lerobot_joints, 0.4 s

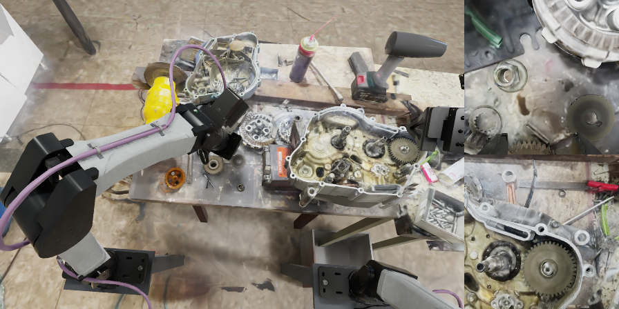R joints -13 75 91 -79 -7 -11, 279 -351 311, 48 2 -88, 0 -100 -2, 90. L joints -41 110 75 -36 -4 -14, 329 41 73, 29 -17 -94, -44 -90 2, 34. Camera 51 3 723, 35 2 -93, 7 -100 0
{"right_j1.pos": -13.0, "right_j2.pos": 74.7, "right_j3.pos": 91.3, "right_j4.pos": -78.7, "right_j5.pos": -7.2, "right_j6.pos": -11.0, "right_grip.pos": 100, "left_j1.pos": -41.0, "left_j2.pos": 109.7, "left_j3.pos": 75.3, "left_j4.pos": -36.4, "left_j5.pos": -3.8, "left_j6.pos": -14.1, "left_grip.pos": 38}

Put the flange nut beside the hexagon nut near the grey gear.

{"right_j1.pos": -13.0, "right_j2.pos": 74.7, "right_j3.pos": 91.3, "right_j4.pos": -78.7, "right_j5.pos": -7.2, "right_j6.pos": -11.0, "right_grip.pos": 100, "left_j1.pos": -38.5, "left_j2.pos": 112.4, "left_j3.pos": 77.8, "left_j4.pos": -35.1, "left_j5.pos": -5.2, "left_j6.pos": -13.6, "left_grip.pos": 39}
